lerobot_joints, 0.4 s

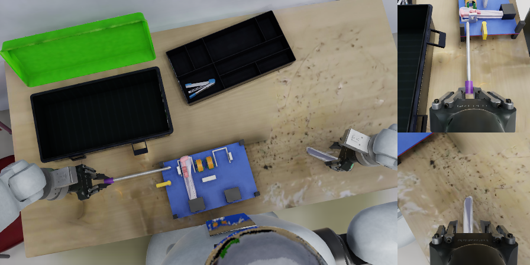R joints -24 2 -70 113 39 -23 -11, 212 -356 39, 15 21 -97, 82 -57 0, 46. L joints -15 -16 109 -100 -29 -4 28, 274 270 46, 0 -50 -86, -100 0 0, 16. Camera 95 49 1343, 20 -4 -98, -21 -98 0
{"right_j1.pos": -24.2, "right_j2.pos": 1.7, "right_j3.pos": -70.4, "right_j4.pos": 112.9, "right_j5.pos": 38.7, "right_j6.pos": -23.5, "right_j7.pos": -10.9, "right_grip.pos": 45, "left_j1.pos": -15.1, "left_j2.pos": -16.2, "left_j3.pos": 109.5, "left_j4.pos": -100.0, "left_j5.pos": -29.4, "left_j6.pos": -4.0, "left_j7.pos": 27.7, "left_grip.pos": 15}

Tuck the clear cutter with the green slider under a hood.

{"right_j1.pos": -24.8, "right_j2.pos": 4.1, "right_j3.pos": -70.9, "right_j4.pos": 110.9, "right_j5.pos": 39.2, "right_j6.pos": -23.0, "right_j7.pos": -9.7, "right_grip.pos": 45, "left_j1.pos": -15.1, "left_j2.pos": -16.2, "left_j3.pos": 109.5, "left_j4.pos": -100.0, "left_j5.pos": -29.4, "left_j6.pos": -4.0, "left_j7.pos": 27.7, "left_grip.pos": 0}
